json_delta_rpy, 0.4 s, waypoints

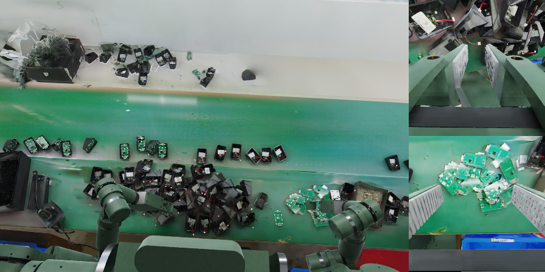R 311 -440 123, 29 -1 -96, 0 -100 1, 85. L 262 106 94, 5 -44 -90, -1 -90 44, 24. Camera 2 -18 1183, 47 1 -88, 6 -100 1

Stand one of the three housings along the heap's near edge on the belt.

{"left": {"position": {"x": -18.7, "y": -43.7, "z": -15.3}, "rotation": {"roll": -3.7, "pitch": 1.9, "yaw": -0.5}, "grip": 0.27}}
